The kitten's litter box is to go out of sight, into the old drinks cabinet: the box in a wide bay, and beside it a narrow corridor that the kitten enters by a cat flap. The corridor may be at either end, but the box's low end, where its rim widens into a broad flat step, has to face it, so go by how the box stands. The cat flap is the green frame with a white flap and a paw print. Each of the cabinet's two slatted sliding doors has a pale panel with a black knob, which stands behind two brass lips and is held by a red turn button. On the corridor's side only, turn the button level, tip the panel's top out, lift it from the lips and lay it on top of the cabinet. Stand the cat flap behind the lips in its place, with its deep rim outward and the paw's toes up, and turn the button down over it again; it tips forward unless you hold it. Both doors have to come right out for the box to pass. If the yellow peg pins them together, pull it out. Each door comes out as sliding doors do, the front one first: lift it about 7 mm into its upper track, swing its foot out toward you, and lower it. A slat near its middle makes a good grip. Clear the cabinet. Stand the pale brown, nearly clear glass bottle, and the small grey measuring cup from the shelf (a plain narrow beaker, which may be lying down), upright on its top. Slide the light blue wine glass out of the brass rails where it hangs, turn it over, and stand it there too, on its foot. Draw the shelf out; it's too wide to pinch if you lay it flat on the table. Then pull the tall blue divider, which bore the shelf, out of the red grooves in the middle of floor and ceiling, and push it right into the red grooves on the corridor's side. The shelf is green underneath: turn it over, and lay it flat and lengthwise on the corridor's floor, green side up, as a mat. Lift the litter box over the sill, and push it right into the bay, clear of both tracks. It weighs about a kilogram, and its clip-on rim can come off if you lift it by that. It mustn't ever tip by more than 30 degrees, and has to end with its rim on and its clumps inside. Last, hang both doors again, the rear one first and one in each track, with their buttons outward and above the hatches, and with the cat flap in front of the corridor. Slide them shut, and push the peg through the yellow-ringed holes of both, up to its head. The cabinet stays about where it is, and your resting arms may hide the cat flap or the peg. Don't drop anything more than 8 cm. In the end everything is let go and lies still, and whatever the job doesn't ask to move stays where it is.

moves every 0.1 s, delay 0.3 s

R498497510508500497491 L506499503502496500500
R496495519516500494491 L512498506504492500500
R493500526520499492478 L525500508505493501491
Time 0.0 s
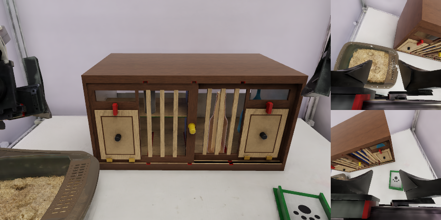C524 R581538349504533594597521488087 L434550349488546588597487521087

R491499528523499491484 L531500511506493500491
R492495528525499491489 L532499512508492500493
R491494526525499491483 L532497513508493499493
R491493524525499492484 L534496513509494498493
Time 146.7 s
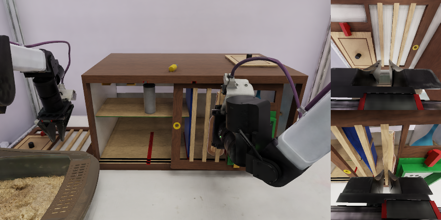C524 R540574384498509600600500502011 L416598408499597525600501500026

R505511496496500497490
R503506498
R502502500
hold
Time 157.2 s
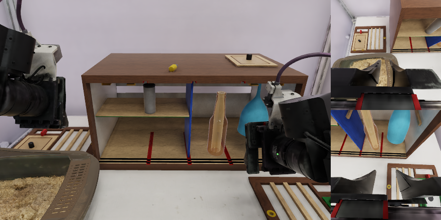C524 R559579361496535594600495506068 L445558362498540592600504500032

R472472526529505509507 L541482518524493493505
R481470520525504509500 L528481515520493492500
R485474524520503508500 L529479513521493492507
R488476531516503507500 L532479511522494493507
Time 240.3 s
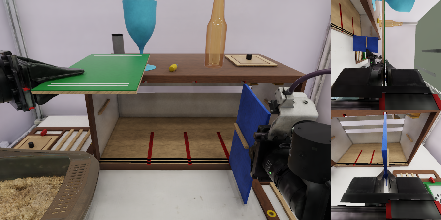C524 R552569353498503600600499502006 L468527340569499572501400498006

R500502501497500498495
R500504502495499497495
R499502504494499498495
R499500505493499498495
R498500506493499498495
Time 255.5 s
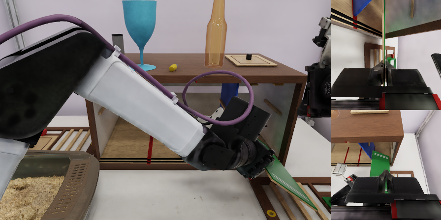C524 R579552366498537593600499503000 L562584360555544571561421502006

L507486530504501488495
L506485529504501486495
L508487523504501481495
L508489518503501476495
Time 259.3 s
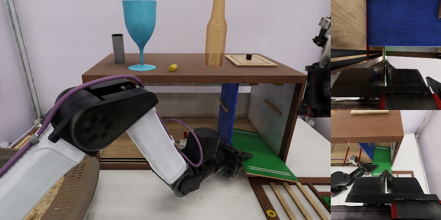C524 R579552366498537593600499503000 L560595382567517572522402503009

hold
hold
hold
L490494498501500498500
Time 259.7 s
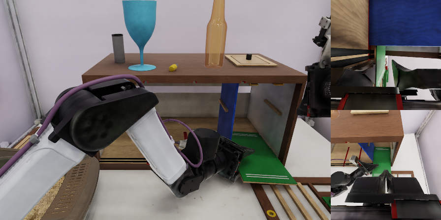C524 R579552366498537593600499503000 L560596381567519572523403504045

L479490494502501497500
L466488489
L457485489501499499500
L468477497502498498500
L475462493504498496500
L480455486505499495500
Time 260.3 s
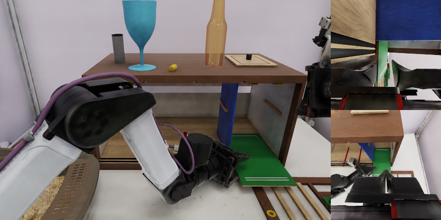C524 R579552366498537593600499503000 L554600377568521571524403505044

L477453477505499496500
L478449474505500496500
L480448472506501496500
L480452469505501497500
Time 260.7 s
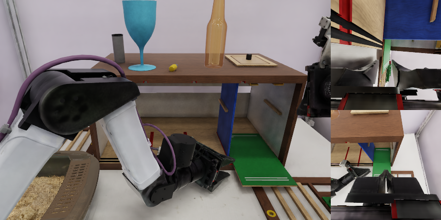C524 R579552366498537593600499503000 L544598373566525571527404508044

L487464477505501497500
L484470478506504500500
L479476478507506504500
L472476472508509507500
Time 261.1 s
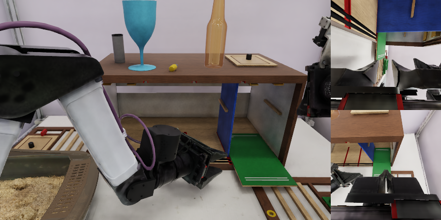C524 R579552366498537593600499503000 L536587364567523570526404507044

L480475479508508505500
L476476486511511506505
L468485491512514510505
L470496493509512511500
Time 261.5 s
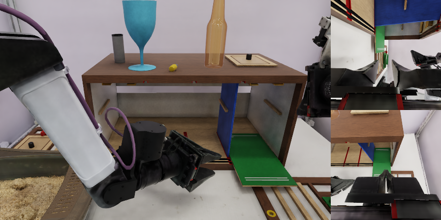C524 R579552366498537593600499503000 L530582356570523567529404502044

L468493492511514512500
L469492489513518513500
R499508497501502500500 L461497486513520516507
R498515494502503500500 L456497487514521517507
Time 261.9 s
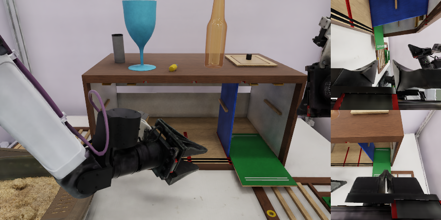C524 R579552366498537593600499503000 L521577354575522563535407491049

R495529488501504501500 L460497484514522517508
R493541482500504501500 L464501481512522517500
R493540483499504501500 L470505481510520515500
R492540483500504501500 L472506480509520514500
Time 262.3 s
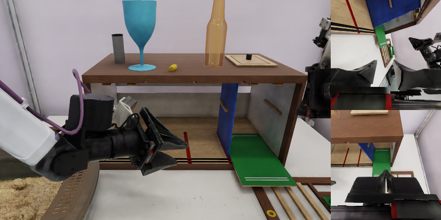C524 R579553366498536593600498503000 L509573354580524555543414474056

R492539484500504502500 L472503482509520513500
R491540484500504502500 L472499484509519512500
R491542486500503502500 L472493486511519511506
R491543490500503501500 L472489486512520510506
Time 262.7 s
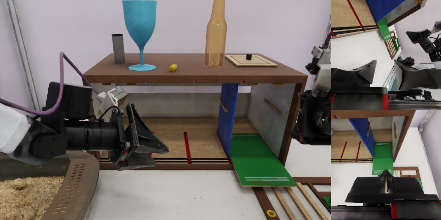C524 R576565361498537593600499503000 L498573351584530544549423459059

R491542492500502501500 L473489485511519510500
R495543498499502501500 L471490485511519510500
R498543503498502501500 L471490484511519510500
R500543506498502500500 L472489485511518509500
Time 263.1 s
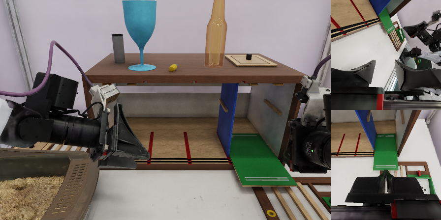C524 R571577356496538592600500504000 L489573348586537535551433446064

R502541503496502499500 L468487485512520510506
R503535501497502500500 L464485483513522511507
R503519501 L460483483515523512508
R502508501 L459486481514524512500
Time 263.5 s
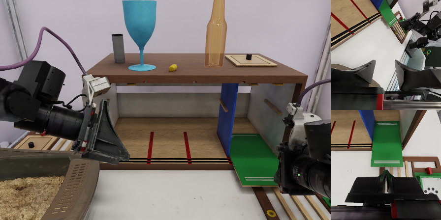C524 R570592356497544590600498505000 L480571347586543528550444433065

R501501499502501502500 L460490478512525513505
R501501497 L460490478511525513500
R502505495 L460488479511525513505
R503506494 L459488480511524514500
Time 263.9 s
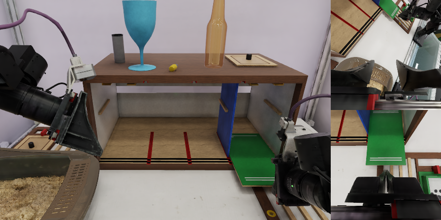C524 R570599357498546589600497504000 L467566348583551523544464418074

R503506495 L457490481511523515506
R502505496 L456491481511523516500
R501502498 L456494484511521516506
L456496488512520516500
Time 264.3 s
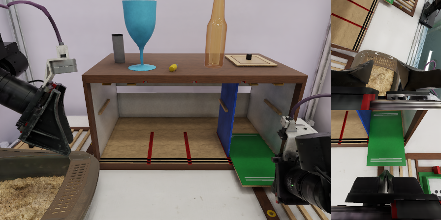C524 R570599357498546589600498503000 L454563347579560515531483406079

L466509490508515511500
L477518491504510507500
L488524491500507504500
L493525491498504502500
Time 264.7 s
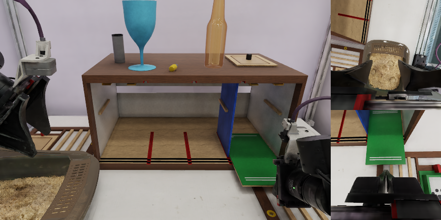C524 R571599357498546589600498503000 L441562347571570513516502401086

L493521494498502501500
L494514496
L497512495497500500500
L499511493496500499500
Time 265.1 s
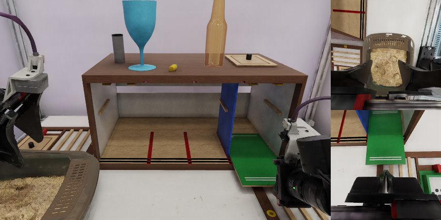C524 R571599356498546589600498503000 L436568346568573512509507401086

L500512491495500498500
L501512490494500498500
L501512490494500498500
L501512490494499498500
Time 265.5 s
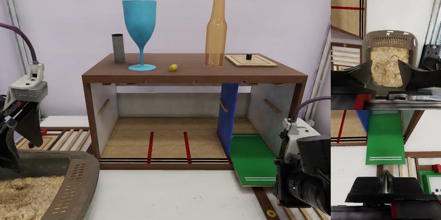C524 R571599356498546589600498503000 L435571347567573512509508401086

L501509490494499498500
L500505491495499498500
L500503492495499498500
L500502492495499498500
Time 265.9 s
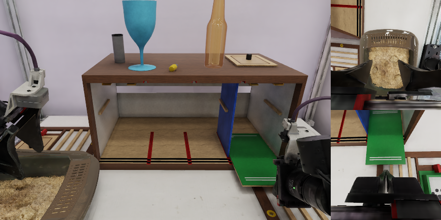C524 R571599356498546589600498503000 L435574346567573511509507401086

L501502491495500498500
L501502491495500498500
L501502491495500498500
L502501491495500499500
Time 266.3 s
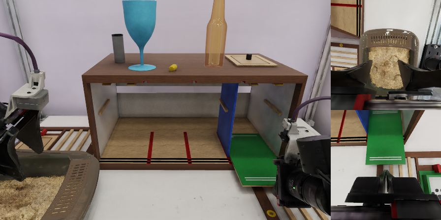C524 R571599356498546589600498503000 L435575346567573512509507401086

L503500492496500499500
L502499494
L502500496
L501500498
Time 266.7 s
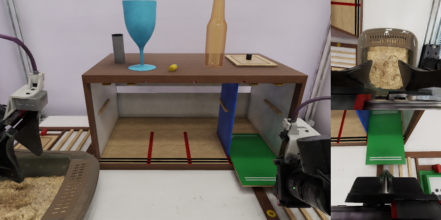C524 R571599356498546589600498503000 L435575345568573510510505401086

hold
hold
hold
hold
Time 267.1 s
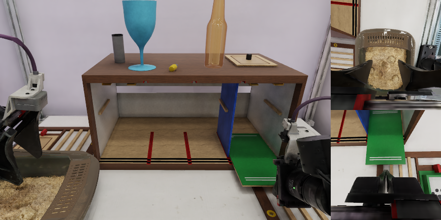C524 R571599356498546589600498503000 L435575344569572508510502400086

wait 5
R497492510508500501500 L501511506503500501500
R494483520516500503500 L501523511505501502500
R494485525516499502500 L504535511505502502500
R495483530516499502500 L505541512505502501500
R497481533513499501500 L508538511503501501500
R498479536512499501500 L510535510501499500500
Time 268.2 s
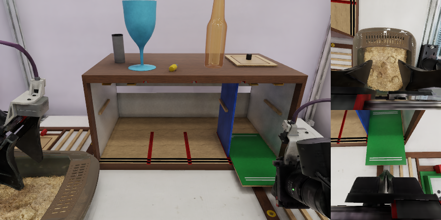C524 R570601357498544590600499503000 L436579343568573508509502400086

R497477540511499502500 L514525511
R494474544512498502500 L518518511501497500500
R493475545513498502500 L524511510501498499500
R493476544513498502500 L530506508
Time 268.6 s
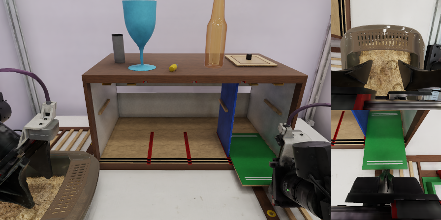C524 R571603362499542591600497503000 L439590343568573506506502400086

R494480540512498502500 L534501507502499498500
R495483536511499502500 L539497506502499497500
R496485533510499501500 L543495507502499496500
R496488530508499501500 L545495509502498495500
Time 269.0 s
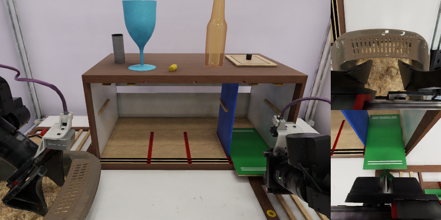C524 R571602372499538592600497502000 L446595343567574504505501400086

R496486525508499501500 L548494510502496494500
R497484520508499501500 L551493512502495494500
R496483516508499501500 L548492514503495494500
R496483514508499501500 L549491515503496493500
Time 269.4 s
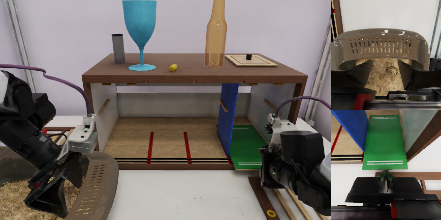C524 R571603378499537593600497502000 L457595342566575502502501400086

R497484514507499501500 L550491515504496493500
R497484514507499501500 L547492515504497494500
R497485513506499501500 L551492515504497494500
R498488509505499501500 L554493515504498494500
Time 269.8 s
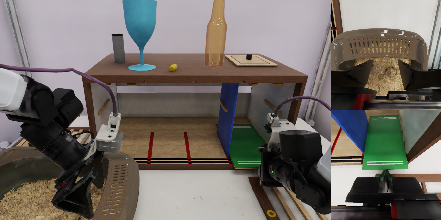C524 R571603379499536593600497502000 L469594341566575502503500400086

R499495504 L551492517504498493500
L555488520506498492500
R500503498 L559484523507498492500
R500504497 L557482524508498492500
